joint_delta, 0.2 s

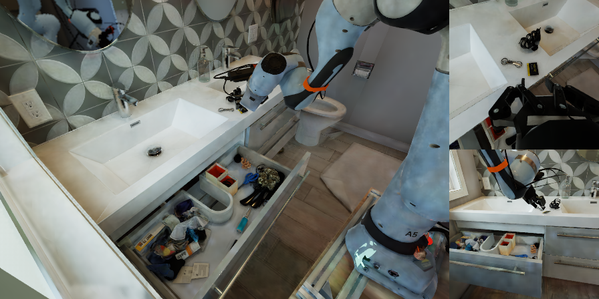R joints 4 13 -19 -128 -82 174 -88, 632 -116 52, 56 -32 -76, -42 -91 7, 55. Camera 59 527 524, 57 -51 -64, -67 -75 0

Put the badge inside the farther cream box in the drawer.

R489554499549495518511499
